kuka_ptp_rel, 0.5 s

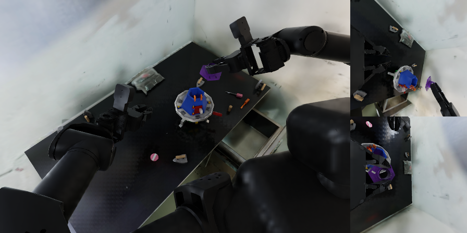R joints 76 -146 -97 -108 -137 36 -54, 505 58 255, 61 44 -66, 56 -83 -4, 40. L joints -29 123 -46 -128 90 3 -22, 415 336 165, 62 -53 -58, -64 -76 1, 17. Camera -29 326 767, 54 -12 -83, -21 -98 1

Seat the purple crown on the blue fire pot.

R: PTP_REL {A1 -2.47, A2 -7.40, A3 1.49, A4 1.02, A5 -5.46, A6 -2.73, A7 -5.69}
R: GRIP(0.0)
L: GRIP(18.2)
